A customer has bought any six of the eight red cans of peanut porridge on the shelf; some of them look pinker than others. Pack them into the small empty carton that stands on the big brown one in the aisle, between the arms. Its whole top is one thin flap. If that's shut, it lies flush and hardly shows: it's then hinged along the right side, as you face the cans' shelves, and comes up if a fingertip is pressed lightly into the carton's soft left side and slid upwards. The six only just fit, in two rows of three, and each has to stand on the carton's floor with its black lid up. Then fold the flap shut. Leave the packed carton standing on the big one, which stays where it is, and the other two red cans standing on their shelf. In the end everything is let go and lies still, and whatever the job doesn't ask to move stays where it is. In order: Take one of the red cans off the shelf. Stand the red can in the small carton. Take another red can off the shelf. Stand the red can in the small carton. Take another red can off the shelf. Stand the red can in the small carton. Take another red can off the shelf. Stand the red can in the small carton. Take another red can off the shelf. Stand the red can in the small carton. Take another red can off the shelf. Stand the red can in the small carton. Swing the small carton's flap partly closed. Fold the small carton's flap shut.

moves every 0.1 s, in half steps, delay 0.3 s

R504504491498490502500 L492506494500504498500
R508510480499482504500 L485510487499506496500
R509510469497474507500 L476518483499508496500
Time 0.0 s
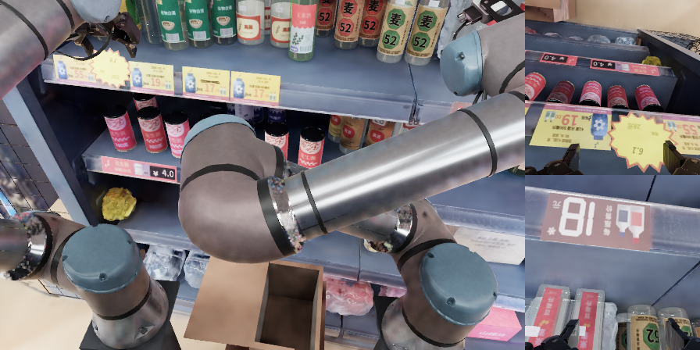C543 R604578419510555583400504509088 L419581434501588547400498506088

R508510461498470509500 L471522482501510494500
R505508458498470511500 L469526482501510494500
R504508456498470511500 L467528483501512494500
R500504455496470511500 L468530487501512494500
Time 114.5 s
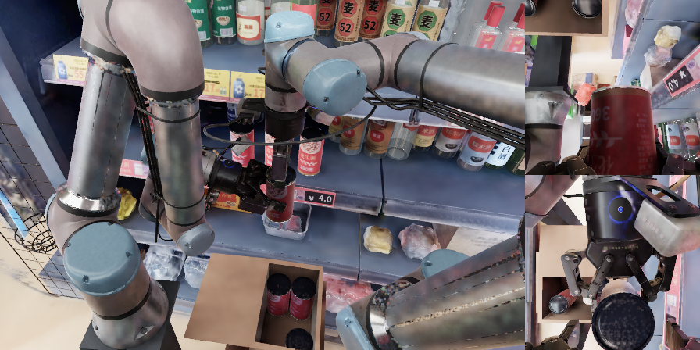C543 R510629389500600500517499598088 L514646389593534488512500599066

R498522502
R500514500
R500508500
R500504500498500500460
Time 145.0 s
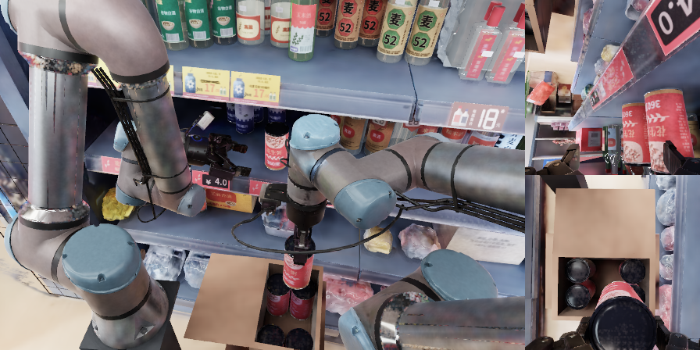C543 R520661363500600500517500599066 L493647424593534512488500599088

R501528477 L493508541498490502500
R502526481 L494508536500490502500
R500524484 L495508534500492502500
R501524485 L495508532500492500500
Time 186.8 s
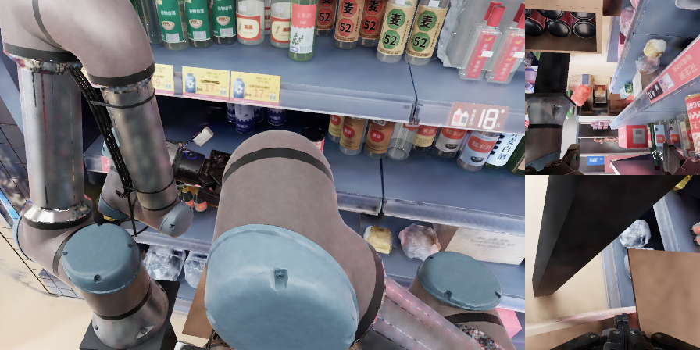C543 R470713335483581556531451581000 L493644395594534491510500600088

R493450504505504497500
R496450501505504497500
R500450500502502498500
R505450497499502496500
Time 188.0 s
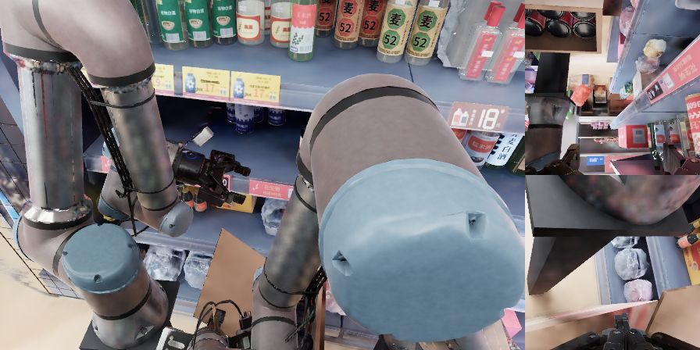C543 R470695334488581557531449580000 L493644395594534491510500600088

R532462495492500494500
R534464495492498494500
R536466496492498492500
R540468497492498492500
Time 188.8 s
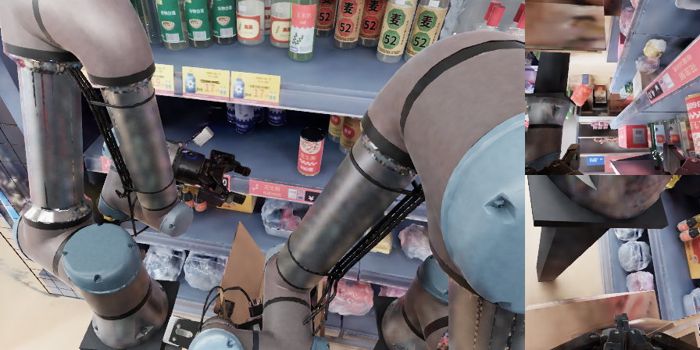C543 R476687333490585552528452583000 L493644395594534491510500600088

R548482504494500491500
R548482504494500491500
R550486505494500491500
R550488505494500491500
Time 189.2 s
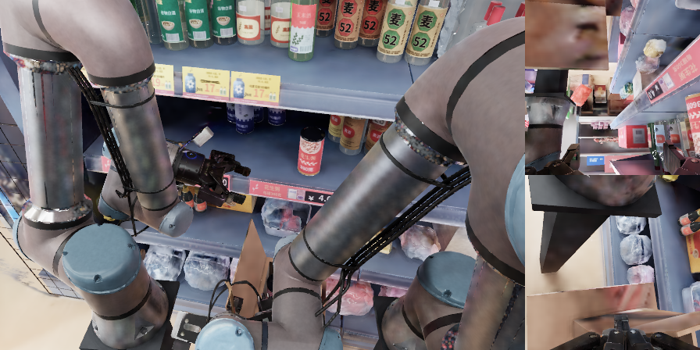C543 R482683332493587549526454585000 L493644395594534491510500600088

R550498503494498491500
R549506501492498492500
R548512506492498492500
R547518510490500492500
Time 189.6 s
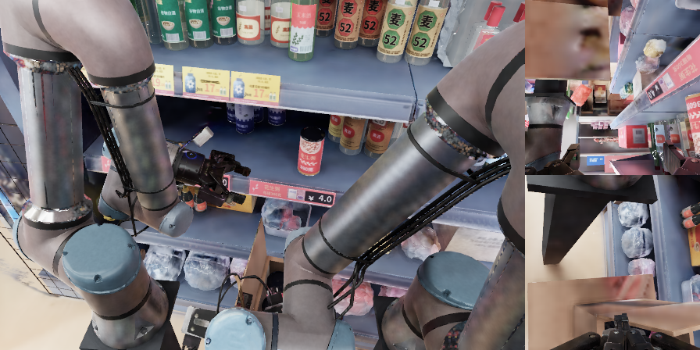C543 R487682332496588547524456586000 L493644395594534491510500600088

R540518516490500494500
R536520525490500494500
R533520529492498494500
R532518534492498494500
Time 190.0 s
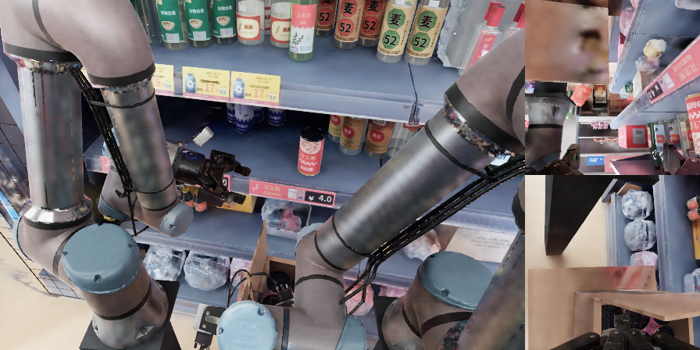C543 R493683333499590544522458588000 L493644395594534491510500600088

R530518534493498495500
R530518534493500495500
R530520532491500496500
R531522530490500494500
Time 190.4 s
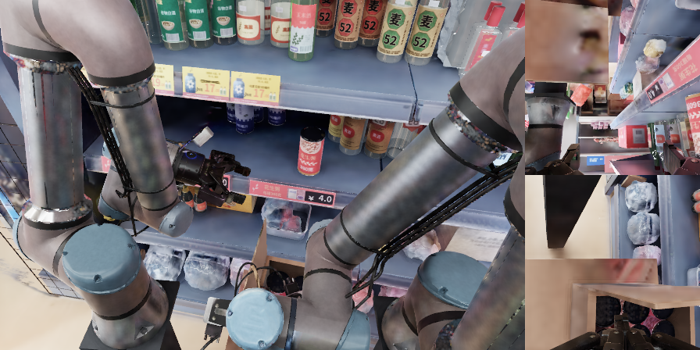C543 R497685335501591541520460589000 L493644395594534491510500600088

R536522523488500494500
R539522518488498492500
R543520511486498493500
R544520504486498493500
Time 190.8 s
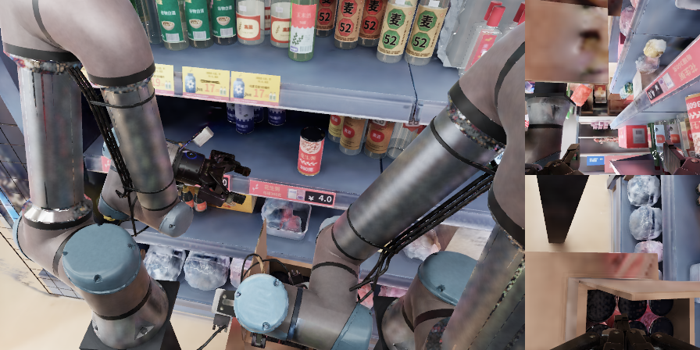C543 R501687340503593538519463591000 L493644395594534491510500600088

R545520500486500491500
R544520496486500491500
R544522494486500491500
R543526492486500493500
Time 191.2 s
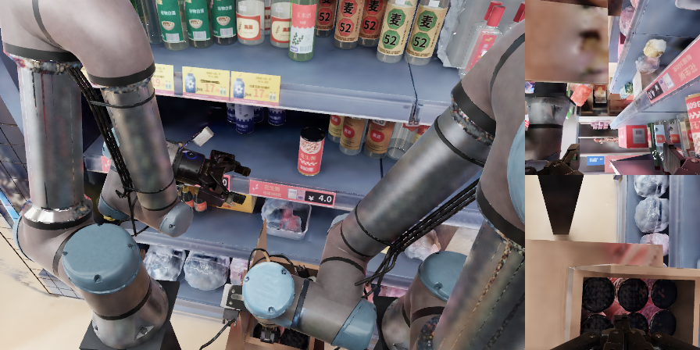C543 R505690342506594533517467593000 L493644395594534491510500600088

R543528490486500493500
R541528491488500492500
R537532492488500492500
R535534492488500492500
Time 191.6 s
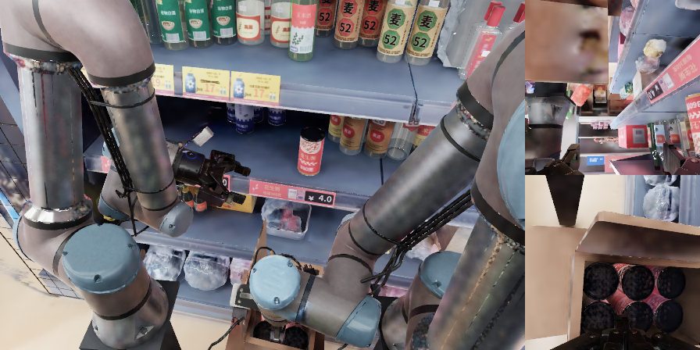C543 R510692341509596528516471594000 L493644395594534491510500600088

R533538493488500492500
R531538491488500492500
R527534492488500494500
R523532493490500494500
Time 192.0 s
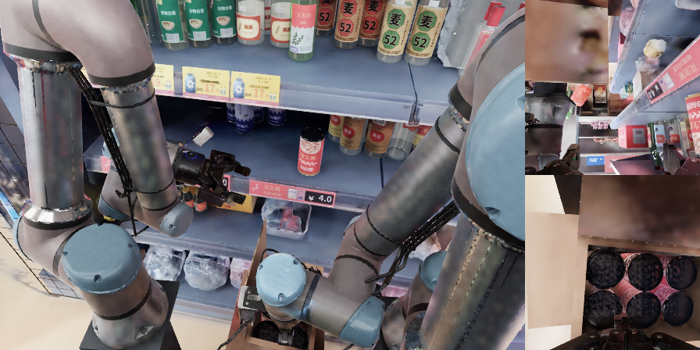C543 R515696340512597523515476596000 L493644395594534491510500600088

R519526494491502496500
R516524496493502495500
R514520497493502497500
R512518497
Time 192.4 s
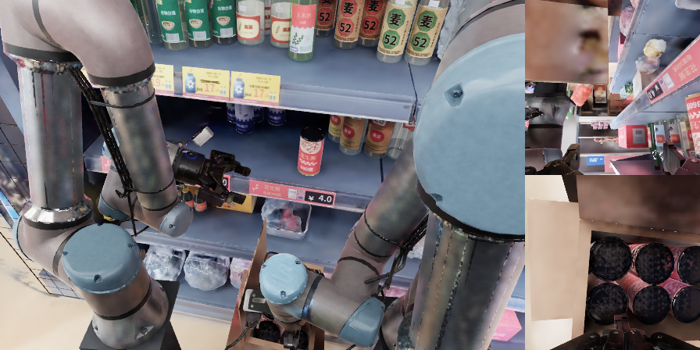C543 R518700339514597519515479597000 L493644395594534491510500600088

R508512498
R506508499
R504492499
R502478500
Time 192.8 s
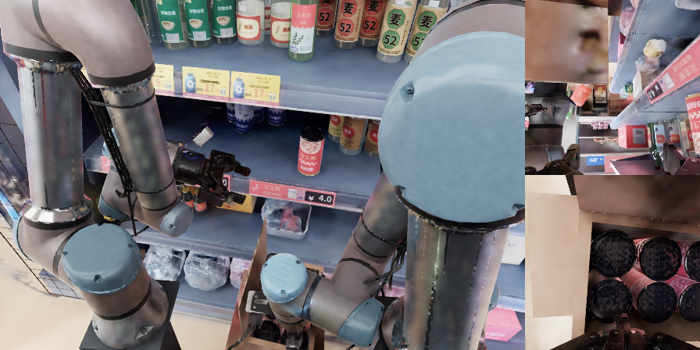C543 R520703339516597516515482597000 L493644395594534491510500600088

R502466498
R500460498
R500454500500500498540
R500452500500500498540
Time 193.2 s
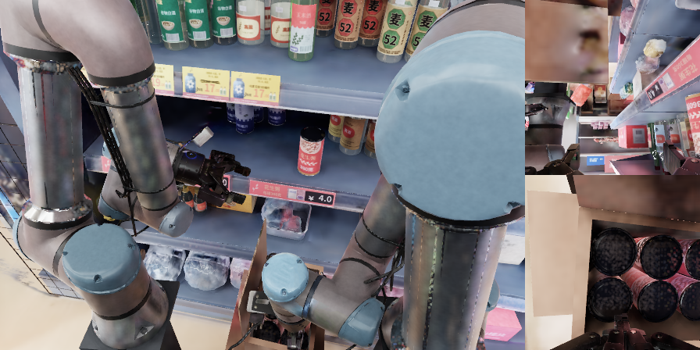C543 R520703339516598515515482597000 L493644395594534491510500600088

R500450500500500500540
R500450500500500500540
R500450500500500500540
R500450500500500500540
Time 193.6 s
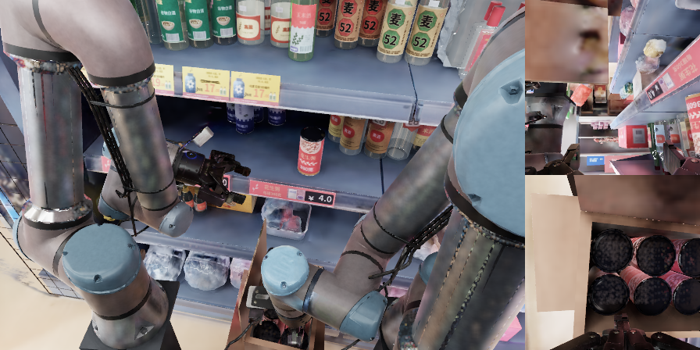C543 R520698339516597515515483597000 L493644395594534491510500600088

R500450500500500500540
R500452500500500500540
R502464500500500500537
R502476500500500500523
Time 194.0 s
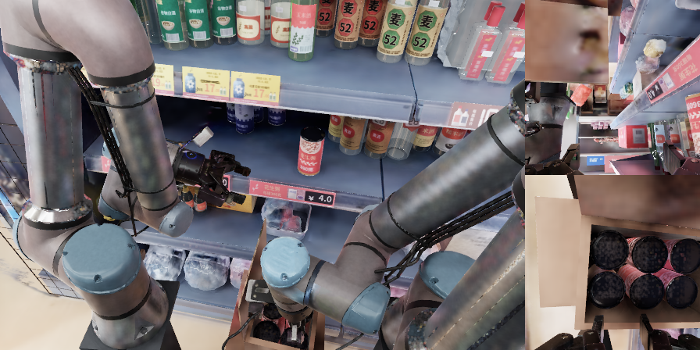C543 R520692339517597515515482597045 L493644395594534491510500600088

R502486500500500500510
R500492500500500500507
hold
hold
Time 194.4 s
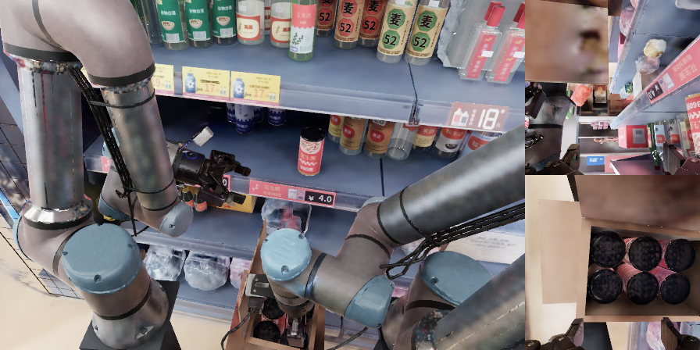C543 R520687339517597515515482597083 L493644395594534491510500600088

hold
hold
hold
hold
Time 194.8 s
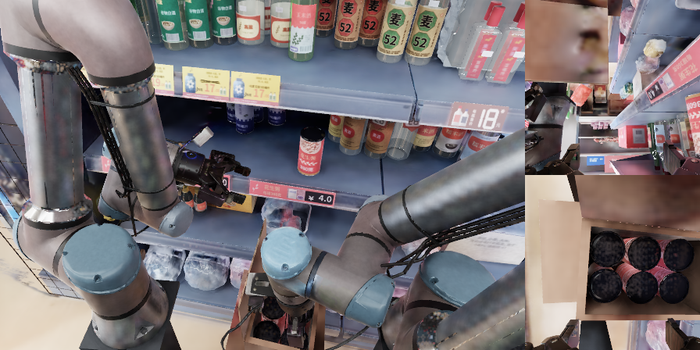C543 R520686339517597515515482597088 L493644395594534491510500600088

R495492503498500502500
R487484505497502503500
R479474509495502505500
R476468510495504505500
R474464510495504505500
R472462512495504505500
R472460512493504506500
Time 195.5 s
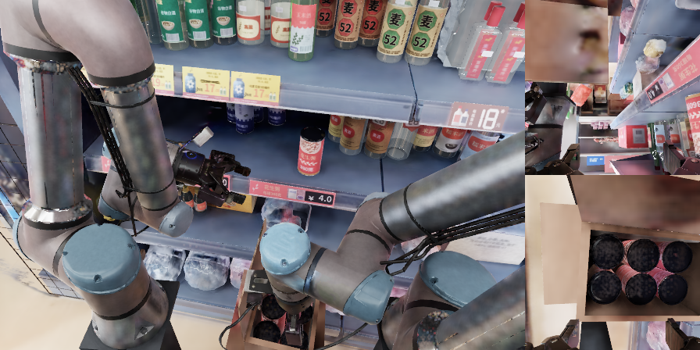C543 R519685339516598514515483597088 L493644395594534491510500600088

R472462512493504506500
R472462512493504506500
R472462510495504505500
R472462510495504507500
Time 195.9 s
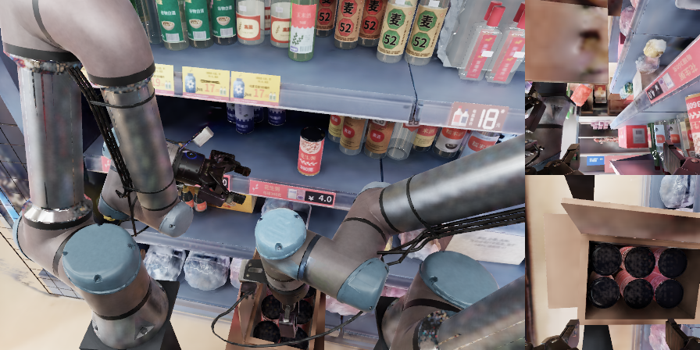C543 R516681340514598512517486597088 L493644395594534491510500600088

R472460510495504507500
R472460512495504507500
R472460512495502507500
R472460512493502506500
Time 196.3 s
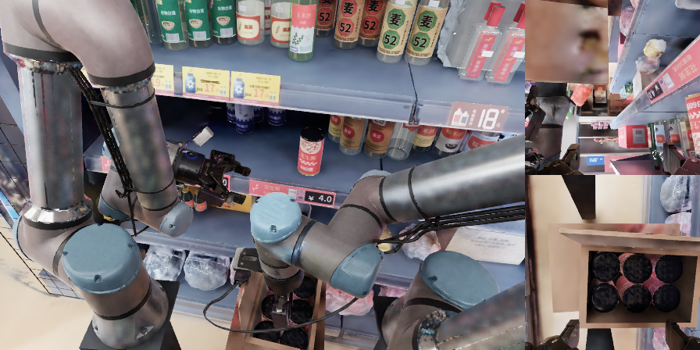C543 R513676342512599509519488598088 L493644395594534491510500600088

R472462512493502506500
R470464513493504506500
R468466513495504505500
R466468514495504505500
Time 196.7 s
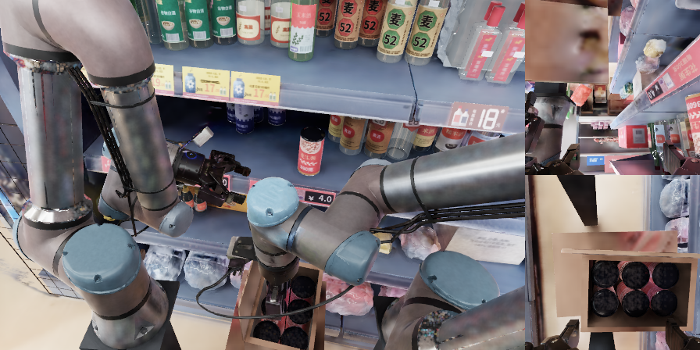C543 R509671343509599507520491597088 L493644395594534491510500600088

R466468512495502505500
R464474512495502505500
R460478513495502505500
R458480514495502505500
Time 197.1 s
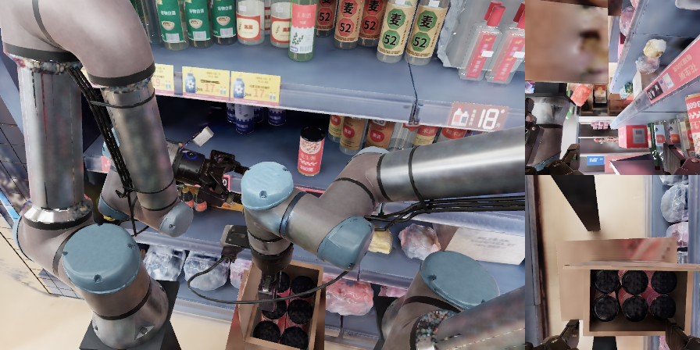C543 R505667345507600505522494597088 L493644395594534491510500600088

R458484514497502505500
R456488514497502505500
R454492514
R452494515497500505500
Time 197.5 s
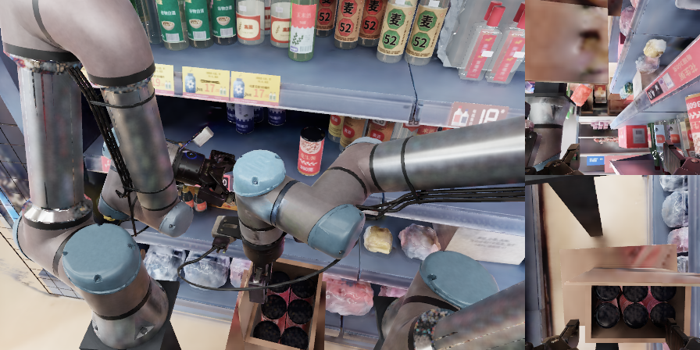C543 R501664346505600503523496597088 L493644395594534491510500600088

R452496515
R452498515
R454500512497500505500
R456508512
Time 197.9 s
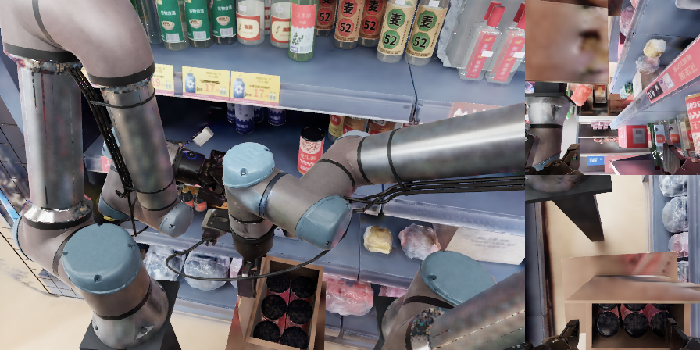C543 R495663348503600502523498597088 L493644395594534491510500600088

R458514512
R465526510
R473534508
R482540504
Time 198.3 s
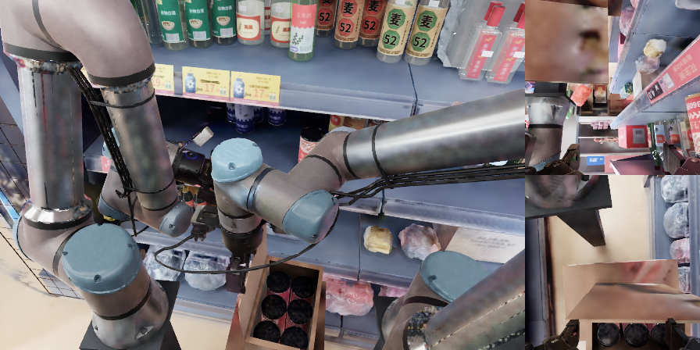C543 R491662350501600501523499597088 L493644395594534491510500600088

R490546502
R496548499
R500550498
R511544495
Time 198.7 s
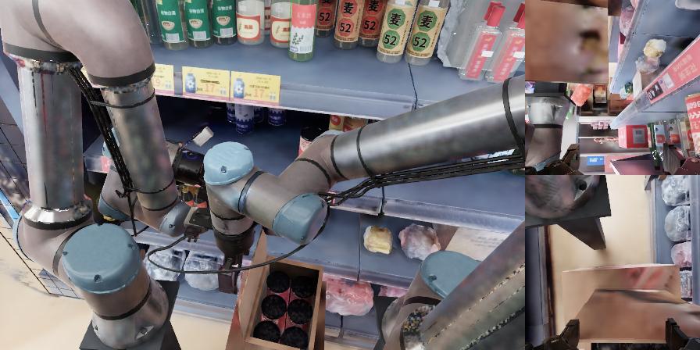C543 R486666351501600500523499597088 L493644395594534491510500600088

R519540494
R531532491
R539524489
R542520488
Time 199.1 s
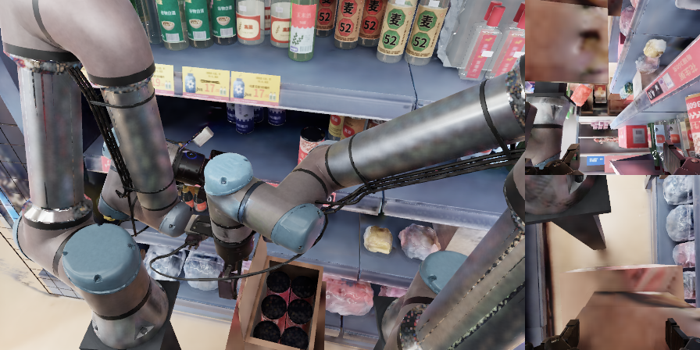C543 R486671351500600500523499597088 L493644395594534491510500600088

R544516488
R547514489
R547514489
R545516490
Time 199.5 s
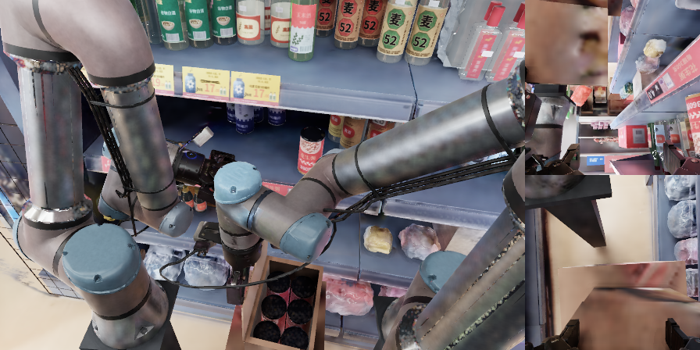C543 R490675350501600500523500597088 L493644395594534491510500600088

R544518488
R544520488
R544522488
R544522488
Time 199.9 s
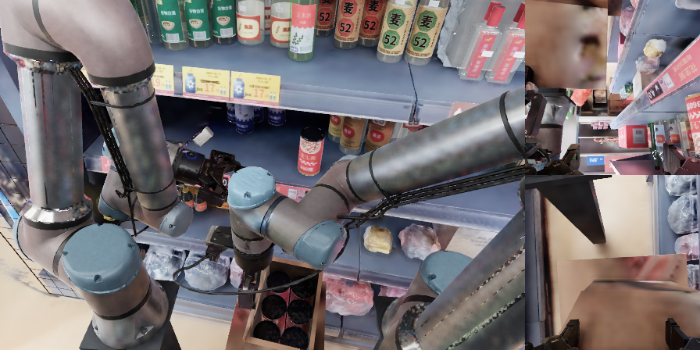C543 R496677349501600500523500597088 L493644395594534491510500600088

R543522490
R541524491
R539528491
R537530490
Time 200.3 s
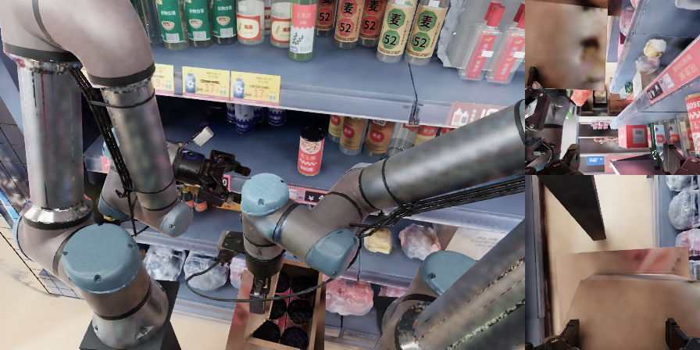C543 R501679347501600500523500597088 L493644395594534491510500600088

R537532490
R535534490
R535534490498500498500
R533536491
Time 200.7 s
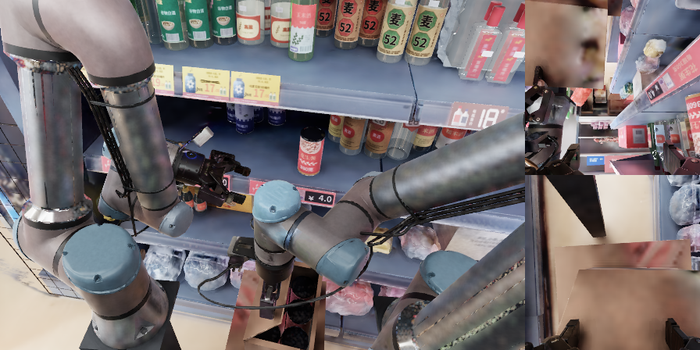C543 R506682346501600500523500597088 L493644395594534491510500600088

R529540491
R527542492499500496500
R527542494
R527544494
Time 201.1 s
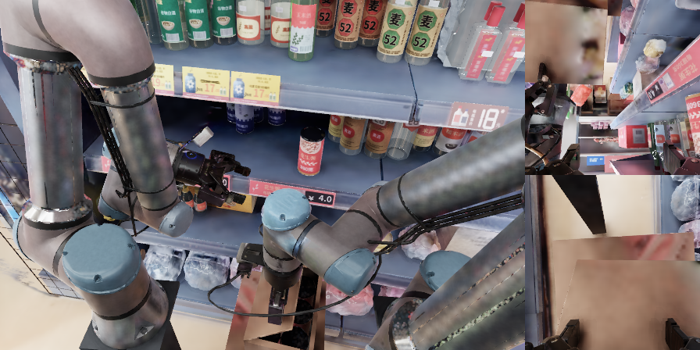C543 R510686345501600500523500597088 L493644395594534491510500600088

R525542494
R523544495
R520544496500500498500
R518546496
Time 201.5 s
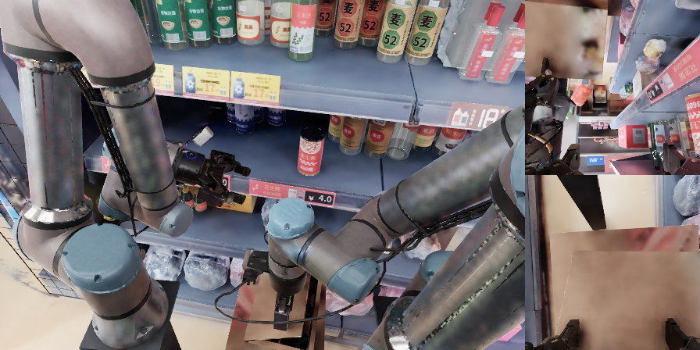C543 R513691345502600500523500597088 L493644395594534491510500600088

R516546496499500496500
R514548497
R511548495
R509546496
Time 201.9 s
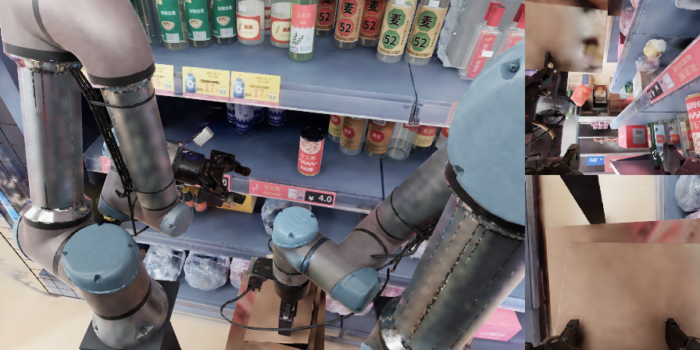C543 R515696344503600500523500597088 L493644395594534491510500600088

R507544496
R506536499500502498500
R504530499
R502526500
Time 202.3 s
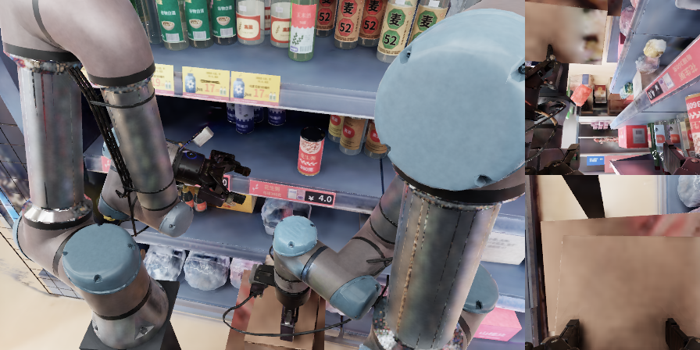C543 R516702344504600499523500597088 L493644395594534491510500600088

R502524500
R500518500
R500512500
R500508500
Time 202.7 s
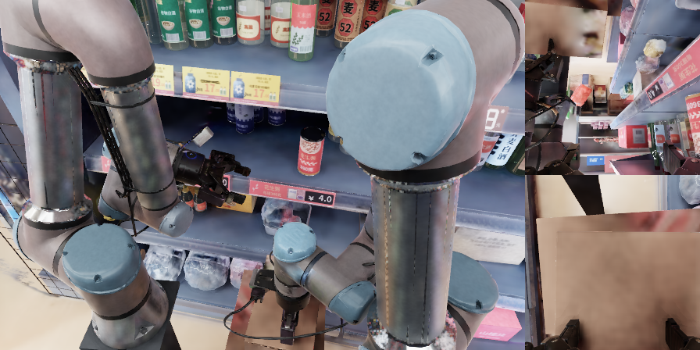C543 R517706344504600499524500597088 L493644395594534491510500600088

R500504500
R500490500
R500476500
R502464500
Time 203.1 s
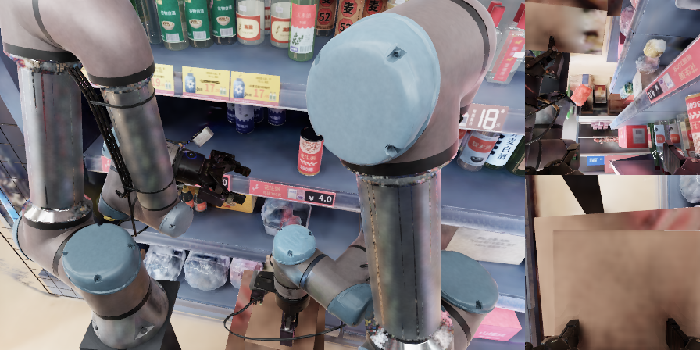C543 R517708344505600499524500597088 L493644395594534491510500600088

R502456500
R502454500
R500452500
R500452500
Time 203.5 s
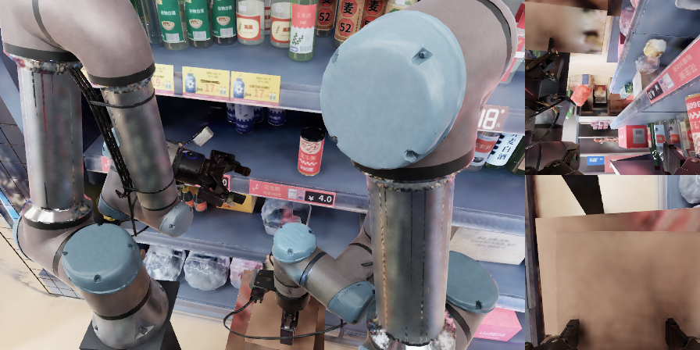C543 R517706344505600499524500597088 L493644395594534491510500600088

R500452500
R500452500
R500450500
R502450500
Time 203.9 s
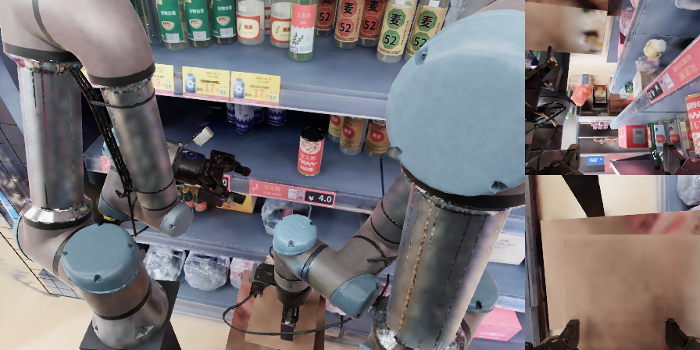C543 R517701344505600499524500597088 L493644395594534491510500600088

R502452500
R502464500
R500476500
R500486500
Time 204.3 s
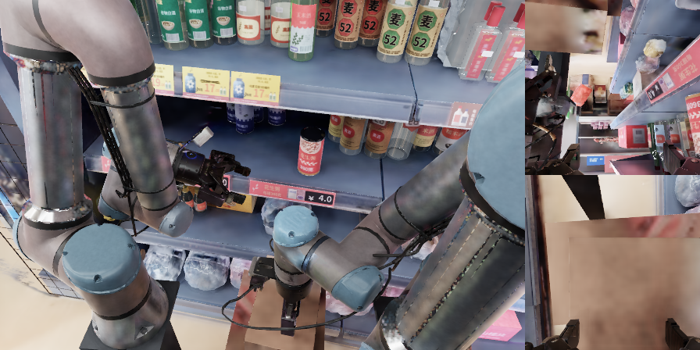C543 R517695344505600499524500597088 L493644395594534491510500600088

R500494500
hold
hold
hold
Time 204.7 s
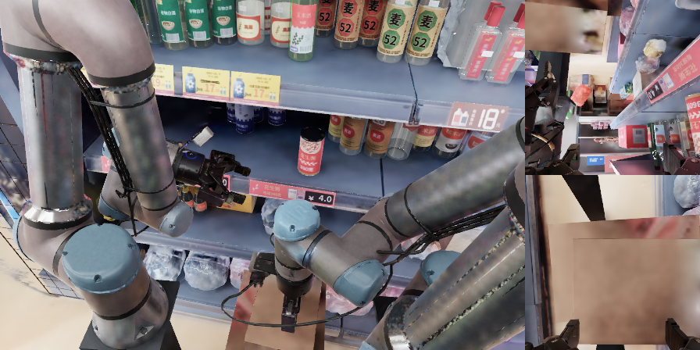C543 R517691344505600499524500597088 L493644395594534491510500600088

hold
hold
hold
hold
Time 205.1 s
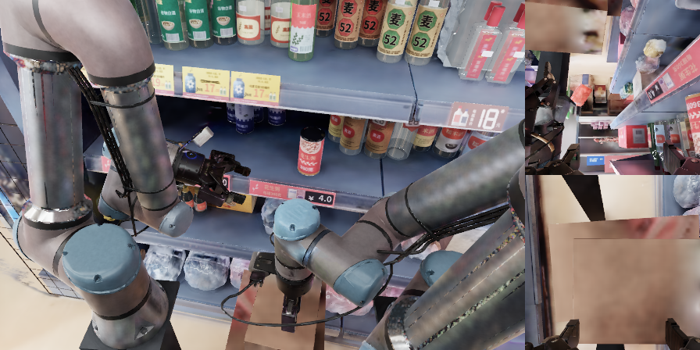C543 R517690344505600499524500597088 L493644395594534491510500600088

hold
hold
hold
hold
